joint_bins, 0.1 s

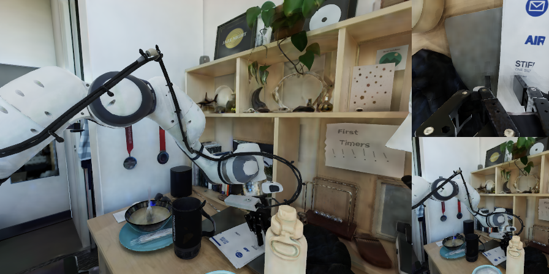R joints -4 47 -7 -86 -15 132 7, 695 -171 44, -3 -26 -96, 12 96 -26, 35. Camera 164 -482 484, 65 75 -12, 76 -65 -1

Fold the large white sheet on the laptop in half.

129 119 128 125 128 122 128 214
